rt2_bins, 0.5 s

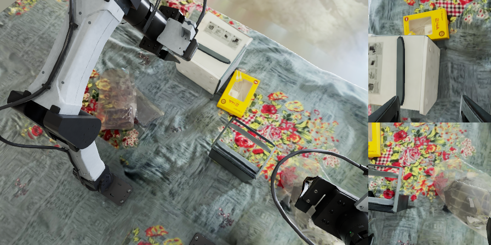R 272 -254 318, 49 2 -87, 4 -100 0, 98. L 402 168 278, 27 -49 -83, -95 -1 -31, 53. Camera 150 -1 751, 21 13 -97, 54 -84 0

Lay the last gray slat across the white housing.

1 128 128 128 128 128 128 0 128 128 128 128 128 128 114
